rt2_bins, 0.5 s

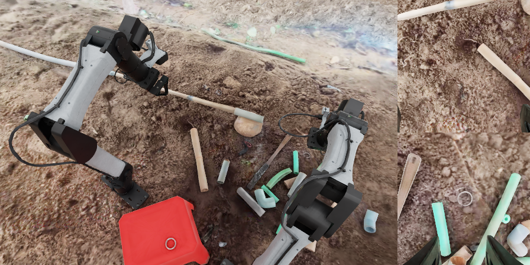R 516 -231 508, 38 7 -92, 32 -94 6, 39. L 272 308 669, 44 -2 -90, 2 -100 3, 98. Camera -76 -145 1186, 45 35 -82, 61 -80 0

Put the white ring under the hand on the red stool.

0 145 129 85 125 143 132 153 128 128 128 128 128 128 0
